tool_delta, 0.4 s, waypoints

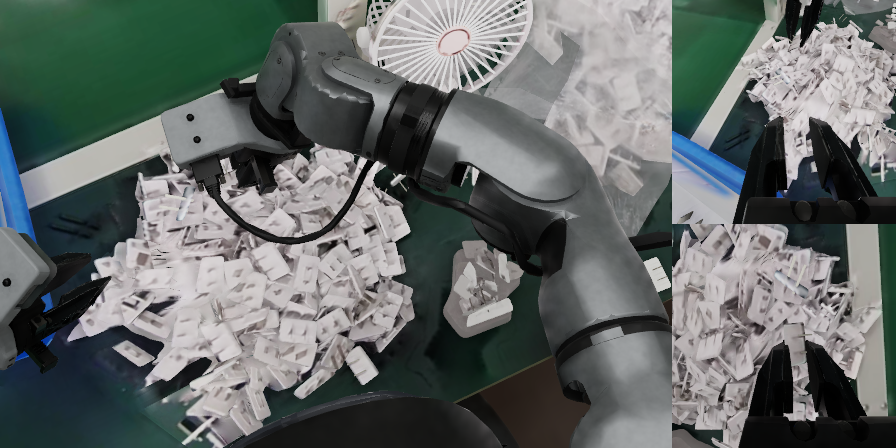R -88 657 220, -39 90 -17, -33 4 94, 14. L -207 614 117, 56 61 56, 71 -1 -70, 21. Camera 737, 0 97 25, 100 0 0

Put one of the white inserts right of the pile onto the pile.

R497504516498499500493 L501500500500500500499
